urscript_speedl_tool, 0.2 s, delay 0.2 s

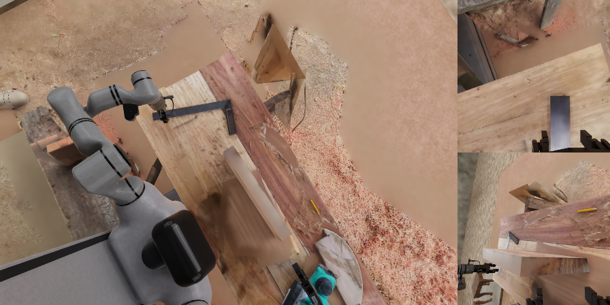R 218 1025 -245, -35 61 71, 42 78 -46, 64. L -248 1206 304, -1 100 1, -18 -1 98, 52. Camera 1247, 0 99 12, 100 0 0

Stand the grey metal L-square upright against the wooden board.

speedl(in_tool([0.000, 0.000, 0.000, 0.00, 0.00, 0.00]), a=5) # right
rq_move(0) # right
speedl(in_tool([0.000, 0.000, 0.016, 0.00, 0.00, -0.01]), a=5) # left
rq_move(50) # left
